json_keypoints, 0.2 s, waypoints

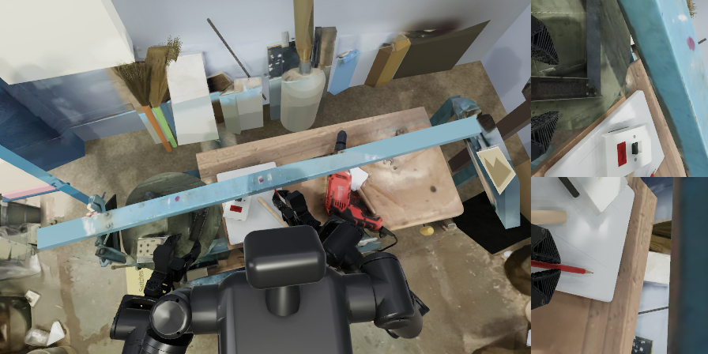R 366 -36 41, 72 37 -59, 45 -89 -1, 7. L 229 279 80, 74 -27 -62, -34 -94 0, 53. Camera 5 30 1287, 33 -2 -95, -8 -100 -1
{"right": {"points": [280.5, -79.9, 111.9, 360.2, -23.8, 40.7, 372.5, -48.2, 40.4]}, "left": {"points": [139.6, 311.4, 154.2, 216.1, 244.8, 80.2, 241.0, 313.7, 80.3]}}

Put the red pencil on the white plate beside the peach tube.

{"right": {"points": [295.9, -71.3, 104.5, 374.7, -14.1, 33.6, 384.7, -31.4, 33.6]}, "left": {"points": [139.7, 311.4, 154.2, 216.0, 244.6, 80.2, 241.1, 314.0, 80.1]}}
